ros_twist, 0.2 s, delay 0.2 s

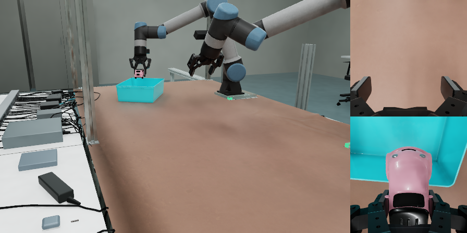R 621 -578 185, 10 23 -97, -90 44 1, 44. L 537 82 266, 4 -57 -82, -100 -7 0, 85. Camera 1083 1167 441, -35 -89 -29, -93 37 0

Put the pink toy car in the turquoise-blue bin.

right_twist: {linear: {x: 0.006, y: -0.046, z: 0.000}, angular: {x: -0.01, y: -0.01, z: -0.04}}
right_gripper: {position: 0.004}
left_twist: {linear: {x: 0.000, y: 0.000, z: 0.000}, angular: {x: 0.00, y: 0.00, z: 0.00}}
left_gripper: {position: 0.085}
